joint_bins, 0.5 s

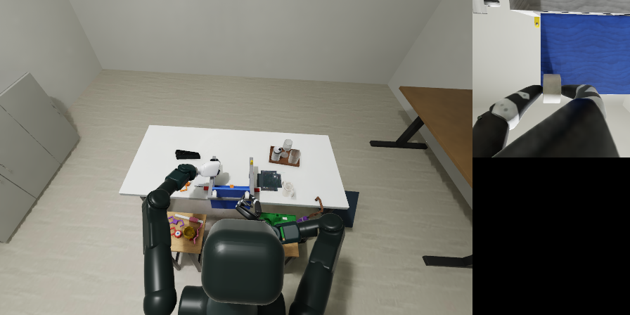R joints -77 -43 94 -32 -125 -1 42, 458 -23 230, 99 10 0, -10 99 -3, 17, tips 7 76 187, 23 116 185, 7 87 132, -14 98 127, -34 112 121. L joints -89 34 -110 49 68 -5 46, 662 178 134, 66 -1 -75, 5 -100 6, 19, tips 11 103 181, 1 132 194, 15 94 146, 37 102 140, 57 114 132. Camera -41 1 1134, 62 4 -78, 10 -99 2

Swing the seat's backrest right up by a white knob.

132 129 130 126 119 127 131 0 128 128 128 128 128 128 128 128 128 128 128 128 128 128 128 128 128 127 129 127 127 129 0 128 128 128 128 128 128 128 128 128 128 128 128 128 128 128
